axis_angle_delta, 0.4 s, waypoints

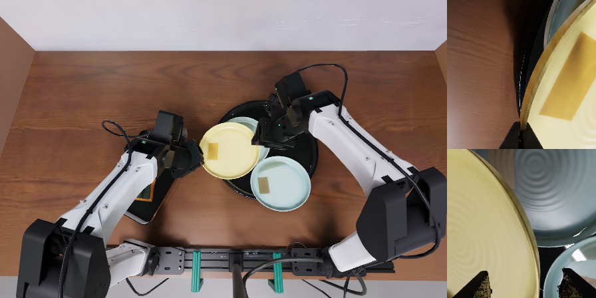R 322 -64 131, 1 43 -90, 0 -90 -43, 37. L 272 109 102, 17 -44 -88, 40 -78 47, 2. Camera 63 32 797, 34 1 -94, 1 -100 -1

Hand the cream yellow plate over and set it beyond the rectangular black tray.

right position: -0.9 -2.1 1.5; rotation: -0.75 0.47 -0.46 0.9; gripper: 3.8
left position: -0.3 4.2 1.1; rotation: -0.01 -0.63 0.77 3.5; gripper: 0.0
